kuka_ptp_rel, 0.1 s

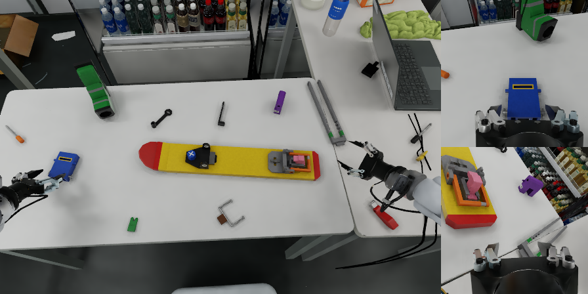R joints 11 12 -76 87 31 7 -10, 582 -368 61, 73 38 -56, 68 -43 60, 67. L joints 129 6 -63 -83 -85 12 13, 539 547 50, 69 -14 -71, -20 -98 0, 74. Camera 168 37 896, 47 -1 -88, -3 -100 0

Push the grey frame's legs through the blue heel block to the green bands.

R: PTP_REL {A1 -0.66, A2 -0.16, A3 0.16, A4 0.54, A5 3.76, A6 -0.87, A7 1.31}
R: GRIP(67.1)
L: GRIP(75.4)
